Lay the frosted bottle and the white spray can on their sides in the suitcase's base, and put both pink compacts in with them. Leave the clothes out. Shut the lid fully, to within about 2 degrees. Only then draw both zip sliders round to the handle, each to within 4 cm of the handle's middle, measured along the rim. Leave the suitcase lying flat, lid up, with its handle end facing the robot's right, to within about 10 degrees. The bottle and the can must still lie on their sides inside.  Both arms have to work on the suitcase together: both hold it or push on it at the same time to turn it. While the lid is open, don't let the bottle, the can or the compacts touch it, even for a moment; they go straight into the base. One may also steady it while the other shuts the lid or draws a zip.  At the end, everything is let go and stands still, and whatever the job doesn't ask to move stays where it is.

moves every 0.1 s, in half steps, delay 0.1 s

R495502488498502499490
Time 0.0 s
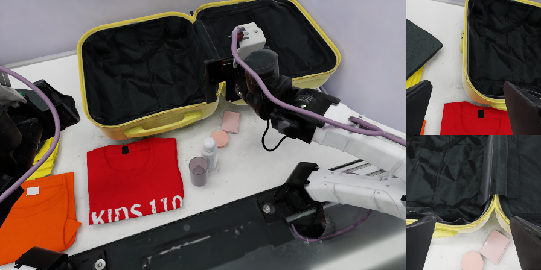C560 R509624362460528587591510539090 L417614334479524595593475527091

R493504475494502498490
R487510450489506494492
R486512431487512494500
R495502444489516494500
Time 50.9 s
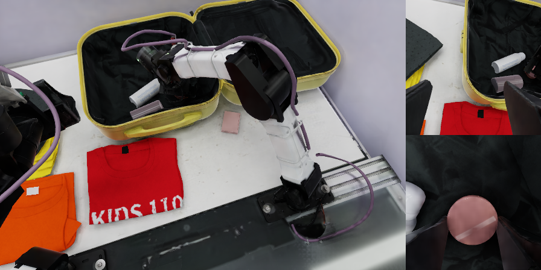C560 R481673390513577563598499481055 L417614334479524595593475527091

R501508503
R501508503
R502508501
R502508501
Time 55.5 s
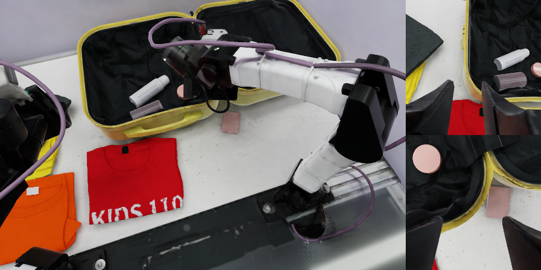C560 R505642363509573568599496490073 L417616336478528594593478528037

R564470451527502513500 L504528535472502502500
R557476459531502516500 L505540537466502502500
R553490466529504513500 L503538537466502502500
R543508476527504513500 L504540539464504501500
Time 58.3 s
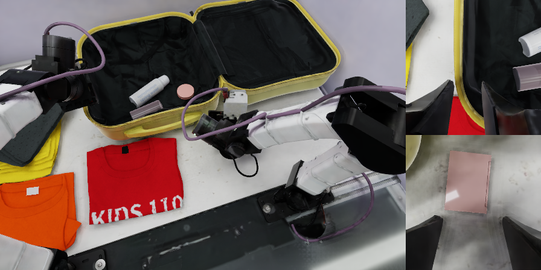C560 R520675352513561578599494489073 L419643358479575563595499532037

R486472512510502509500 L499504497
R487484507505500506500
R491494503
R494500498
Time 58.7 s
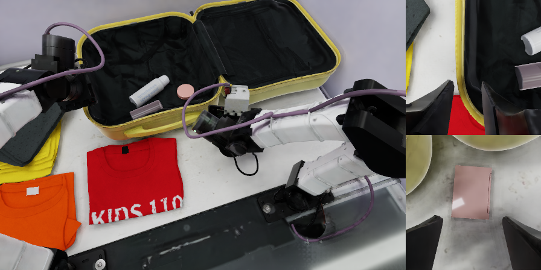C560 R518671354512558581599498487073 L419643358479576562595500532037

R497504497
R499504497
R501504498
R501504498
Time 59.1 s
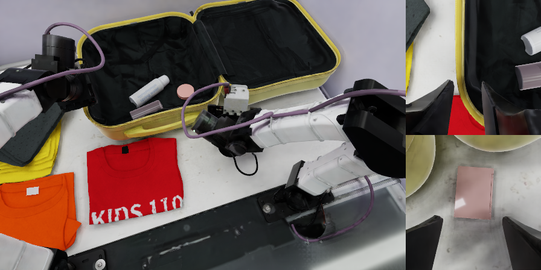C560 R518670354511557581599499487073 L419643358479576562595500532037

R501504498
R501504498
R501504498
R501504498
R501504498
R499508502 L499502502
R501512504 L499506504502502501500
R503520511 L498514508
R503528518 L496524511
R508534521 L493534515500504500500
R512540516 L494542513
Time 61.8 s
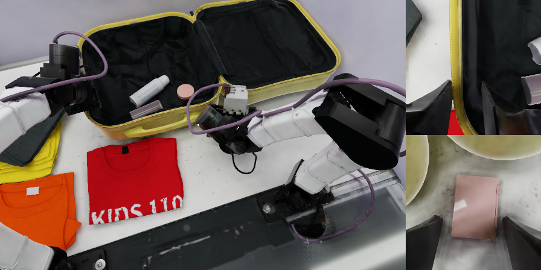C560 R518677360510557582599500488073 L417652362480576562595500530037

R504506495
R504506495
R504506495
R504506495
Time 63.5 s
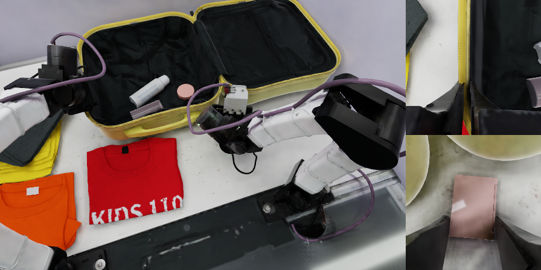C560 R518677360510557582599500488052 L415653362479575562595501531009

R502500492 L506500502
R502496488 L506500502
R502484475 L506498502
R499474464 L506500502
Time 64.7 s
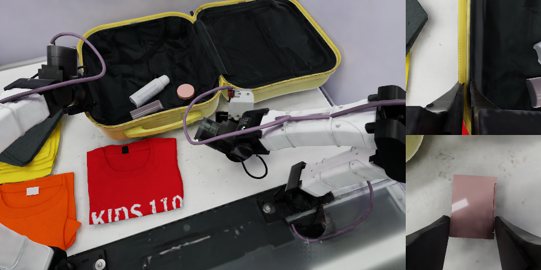C560 R521665344510565576599496491052 L415653362479575562595501531009

R484376516513496504490 L506500502
R473372525513492504490 L506500502
R466376533510490503490 L506500502
R463386537508488501490 L506500502
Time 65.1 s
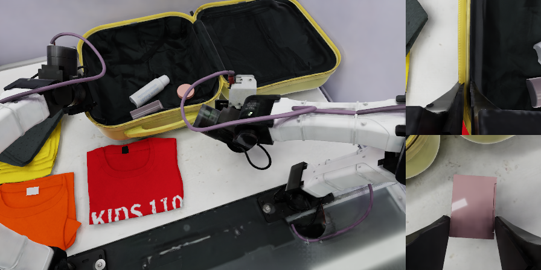C560 R519653345508565575600496492052 L415653362479575562595501531009

R448398551508488501490 L506498502
R437416560507486498490 L506500502
R429426564506486500490 L506500502
R423438572506486502490 L506500502
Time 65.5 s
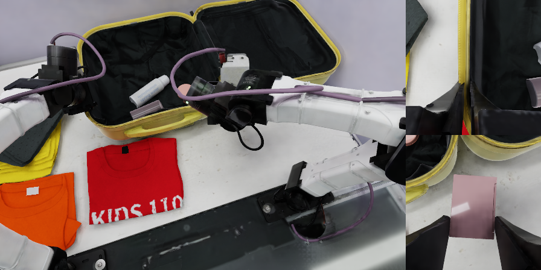C560 R514643349507568573600494496052 L415653362479575562595501531009

R416444580507484504490 L506500502
R410450587508484507490 L506500502
R405458594510484509490 L506500502
R404460598512484510490 L506500502
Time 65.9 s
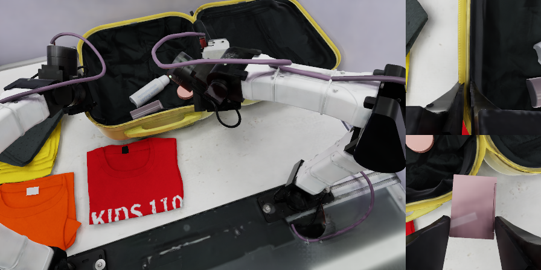C560 R505642358506574567600490501052 L415653362479575562595501531009

R405462602511484512490 L506500502
R423458585515486511490 L506500502
R426460588517486514490 L506500502
R429460593517486512490 L506498502
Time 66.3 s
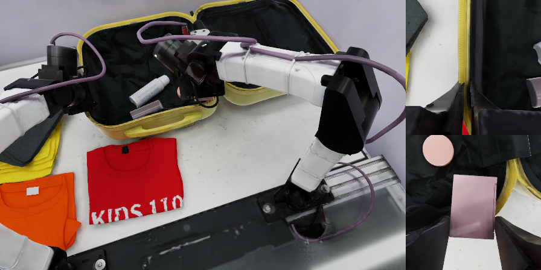C560 R498644366504577564599490506052 L415653362479575562595501531009

R419462609517486514490 L506500502
R430460595519490512490 L506500502
R432464594519488512490 L506500502
R434462596517486512490 L506500502
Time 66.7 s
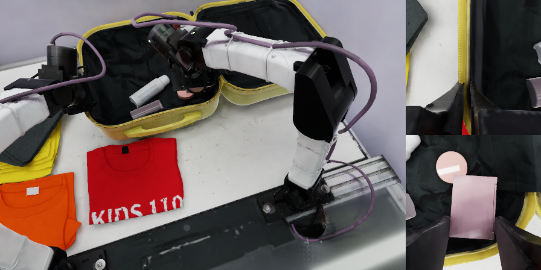C560 R492647375502579561599490510052 L415653362479575562595501531009

R426462615519486512490 L506500502
R439462600519490512490 L506500502
R441468599520488510490 L506500502
R441468599520486510490 L506500502
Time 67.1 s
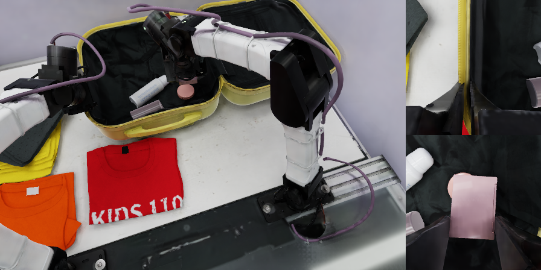C560 R486650385499581558599492513052 L415653362479575562595501531009

R434468615519484512490 L506500502
R446468598520488510490 L506500502
R450474598520486510490 L506500502
R448474597520484510490 L506498502
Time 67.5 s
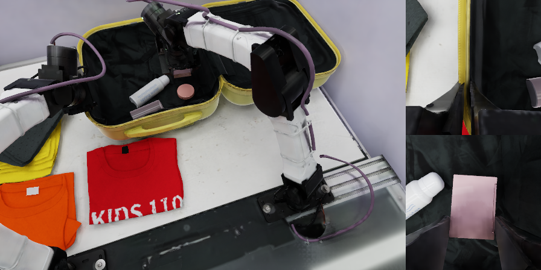C560 R481653395495583556598494518052 L415653362479575562595501531009

R439474613522482511490 L506500502
R452472598522486509490 L506498502
R459482596520486509490 L506500502
R460484594520484509490 L506500502
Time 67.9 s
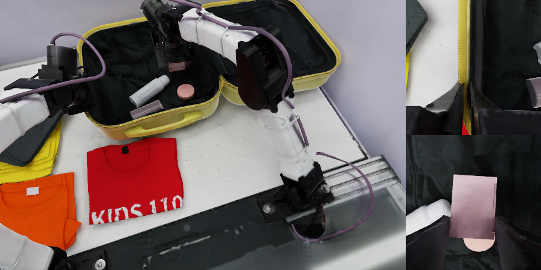C560 R477658405491584553597496523052 L415653362479575562595501531009

R450482606522484511490 L506498502
R454494605524484510490 L506500502
R463504591522486509490 L506500502
R468500574521486507490 L506500502
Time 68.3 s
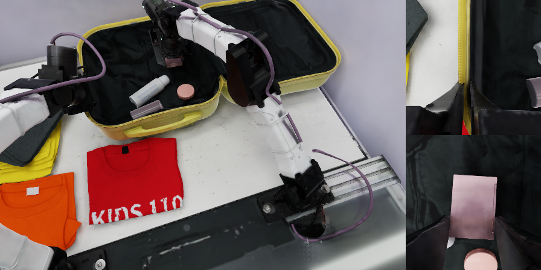C560 R473665415486584552596499528052 L415653362479575562595501531009

R466490567525490508490 L506498502
R466478562528492511490 L506500502
R470480554529494509490 L506500502
R473486552527494508490 L506500502
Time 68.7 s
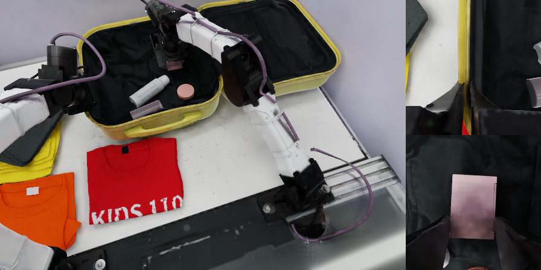C560 R472669418484585551595500531052 L415653362479575562595501531009

R476484549525496508490 L506498502
R480486544523496505490 L506500502
R481490540522496505490 L504500501
R483496541522498505490 L504498501
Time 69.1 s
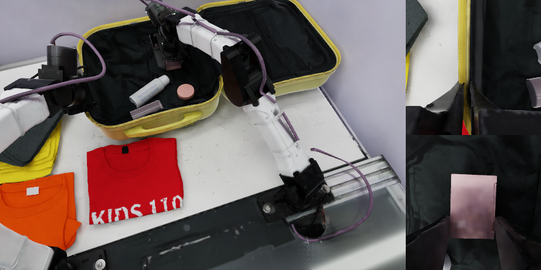C560 R471670419482583552595501532052 L415653362479575562595501531009

R484498537520498504490 L504500501
R487498536520498504490 L504500501
R487494534518498502490 L504500501
R487488534518498502490 L506500502
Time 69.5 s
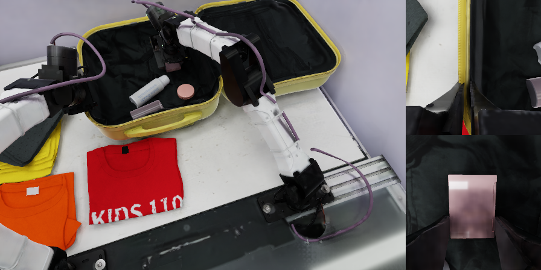C560 R470673420481583553595501532052 L415653362479575562595501531009

R487482534518498502490 L506500502
R485482533518498504490 L504500501
R485480533518498504490 L504500501
R486482531518498504490 L504500501
R487482529518498504490 L504500501
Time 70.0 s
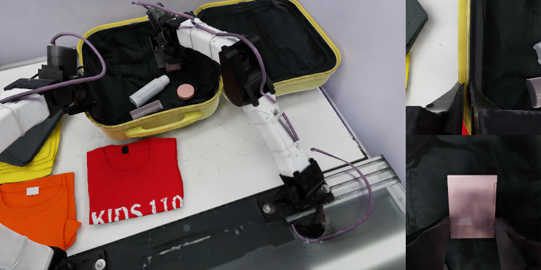C560 R470673420481582554595501533051 L415653362479575562595501531009

R490482526516500503490 L504500501
R494484519512502502490 L506500502
R496486511508502501490 L506500502
R498490506 L504500501
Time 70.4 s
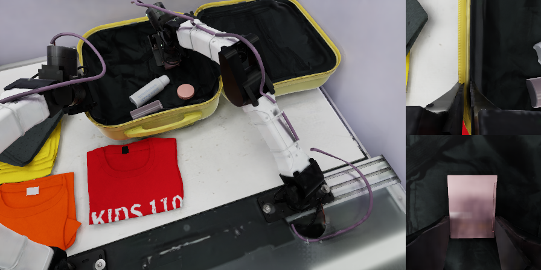C560 R469672423479578558594500533051 L415653362479575562595501531009

R500494500 L504500501
R499496497 L504500501
R499496497 L504500501
R499496497 L506500502
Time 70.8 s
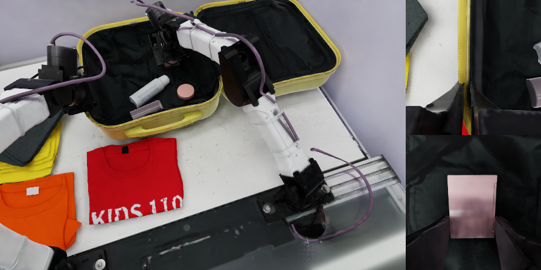C560 R469672424480578560594499533051 L415653362479575562595501531009

R501496498 L504500501
R501496498 L504500501
R501496498 L504498501
R499496497 L506500502
R499496497 L504500501
R501496498 L504500501
L504498501
R501496498497500501518 L506500502
R499496497497500501518 L504500501
R499496497499500502516 L504500501
R496494499 L504500501
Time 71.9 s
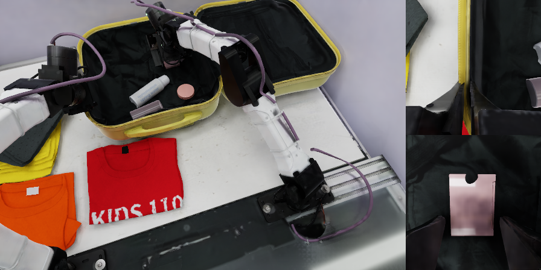C560 R469672424481578559594499533067 L415653362479575562595501531009

R496494501 L504498501
R497494501 L504500501
R497494501 L504500501
R496494501 L504500501
R496494501 L504498501
R499488497 L504498501
R499480496 L504500501
R503460490 L504500501
R505440483 L504500501
R514414475504502501500 L504500501
R520390469506504502500 L504500501
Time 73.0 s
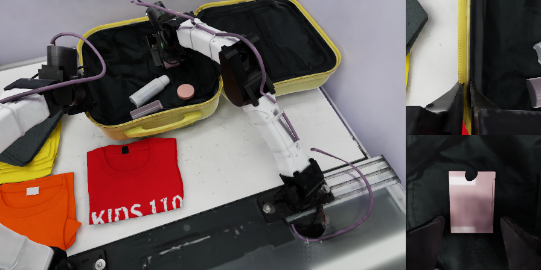C560 R470671423481579559594499533068 L415653362479575562595501531009

R522392471508504502500 L504500501
R534402467508506501500 L504500501
R543420463507506498500 L504500501
R551436459504508495500 L504500501
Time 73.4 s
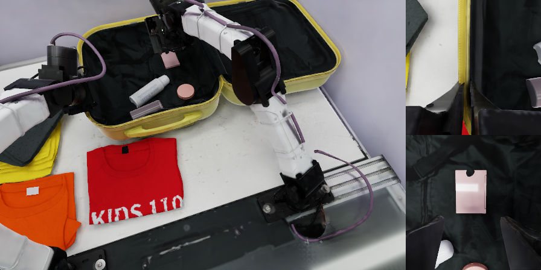C560 R472654420478575563595501532068 L415653362479575562595501531009

R560436464508510496500 L504500501
R570434470509512497500 L504498501
R580436473509512497500 L504500501
R585440483513512498500 L504500501
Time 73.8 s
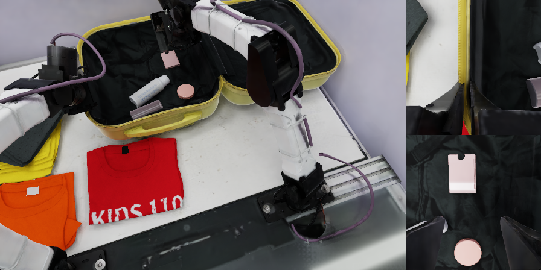C560 R479645413480574564595500531068 L415653362479575562595501531009

R597450493515514499500 L504500501
R606462496513514498500 L504500501
R608472498513514498500
R602476501513512498500 L502500501
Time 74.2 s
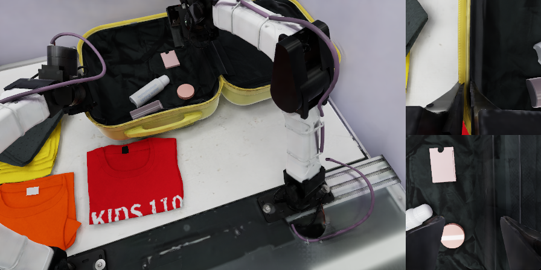C560 R492638410483572567597500525068 L415653362479575562595501531009

R601482499513510498500 L499500502
R571486501511506497500
R569490501511504497500 L497500501
R571494500511504497500 L494500500
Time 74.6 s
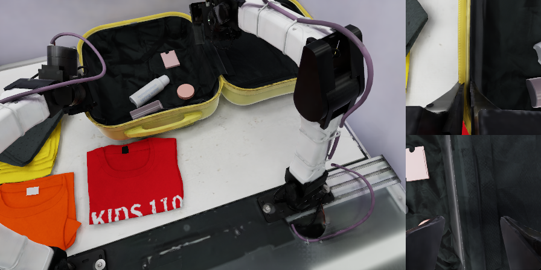C560 R506635409487569571598499519068 L415653362479575562595501531009

R588502494511504497500 L489500501
R574498498509504499500 L489500501
R571492500513504500500 L485500501500504500492
R568492498513502500500 L479500500
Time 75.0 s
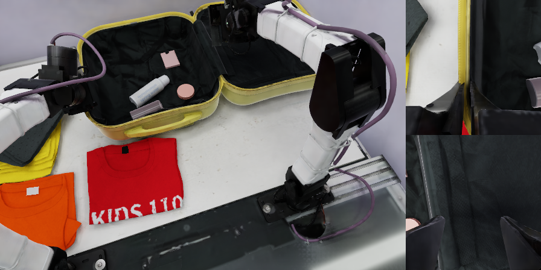C560 R520634409491566575599498513068 L415653362479575563595501531009

R583504491511504499500 L475500500
R568502496509502499500 L475498500
R568500496511504499500 L471500499498506499492
R566502496511502499500 L468500500498506499492
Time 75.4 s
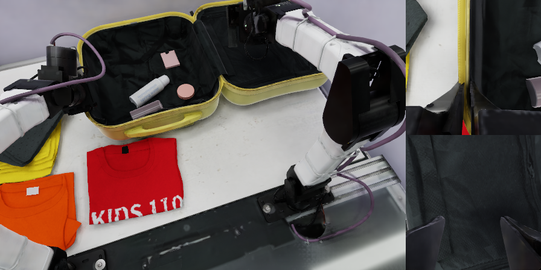C560 R530634407494564577600498510068 L415653362479575563595501531009

R581508488511504499500 L463500499498508499492
R568504492509502499500 L463500499497506501492
R567500494511502499500 L459500497497506503492
R565502493511500499500 L456500494496506505492
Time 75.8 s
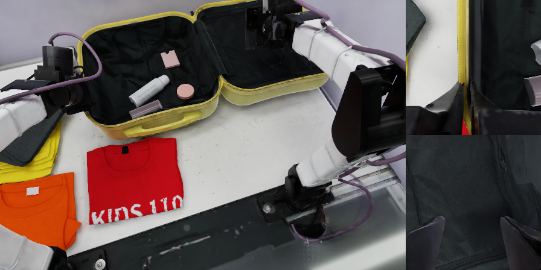C560 R542635405497561579600499505068 L415653362482575564596498529009

R580510487511502499500 L452500493496506505492
R564508489509502499500 L452500493496506507492
R564504491511502497500 L449500490495506509492
R562504490513500498500 L445500489495506509492
